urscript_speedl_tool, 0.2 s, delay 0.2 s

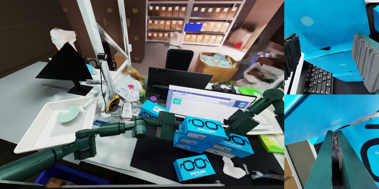R 474 568 239, -43 87 -26, 54 47 70, 0. L 240 586 289, 87 49 8, -18 47 -87, 52. Base. Camera 810, 0 70 71, 100 0 0

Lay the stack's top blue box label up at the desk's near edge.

speedl(in_tool([0.013, -0.025, -0.025, 0.00, -0.02, 0.00]), a=5) # right
rq_move(255) # right
speedl(in_tool([0.037, -0.016, -0.008, 0.01, 0.04, 0.00]), a=5) # left
rq_move(96) # left
set_base([0.000, 0.000, 0.00])
